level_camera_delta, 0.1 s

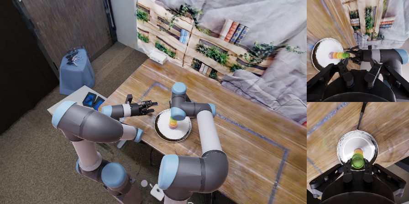R 136 1108 636, 0 100 1, 40 1 -92, 38. L 5 994 624, 92 26 28, 28 -96 -3, 75. Camera 1262, 0 83 55, 100 0 0

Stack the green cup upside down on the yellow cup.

R500506500500500500462 L500500500500500500501
